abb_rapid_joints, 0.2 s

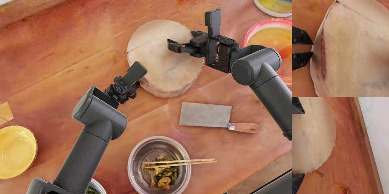R joints -16 -20 10 -82 -37 35 2, 623 -221 101, 79 27 -55, 15 -95 -27, 108. L joints -35 17 -56 -78 1 41 -24, 536 -9 39, 43 -45 -78, -87 -42 -24, 16. Camera 178 85 893, 31 -12 -94, -37 -93 0
T_ROB_R: MoveAbsJ [-16.0,-20.0,9.7,-82.1,-36.8,35.2,1.6], vmax, fine, tool0;
T_ROB_R: g_MoveTo 108.0;
T_ROB_L: MoveAbsJ [-35.4,17.2,-55.6,-77.9,1.5,41.4,-24.0], vmax, fine, tool0;
T_ROB_L: g_MoveTo 16.1;

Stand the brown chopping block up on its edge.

T_ROB_R: MoveAbsJ [-16.2,-19.2,10.5,-83.1,-37.7,35.5,3.0], vmax, fine, tool0;
T_ROB_R: g_MoveTo 107.3;
T_ROB_L: MoveAbsJ [-35.6,16.4,-55.6,-78.6,1.8,40.6,-24.3], vmax, fine, tool0;
T_ROB_L: g_MoveTo 15.8;
